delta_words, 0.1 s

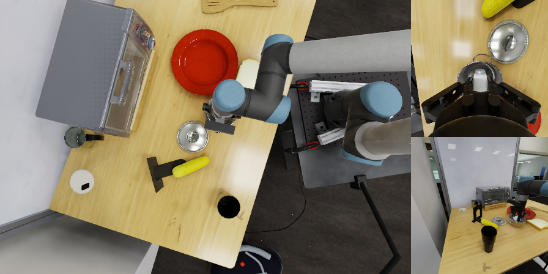R 56 861 125, -1 100 -2, -98 0 21, 31. Camera 921, 0 100 5, 100 0 0

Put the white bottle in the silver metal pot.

R right 2 down 23 tipaway 0 close 31
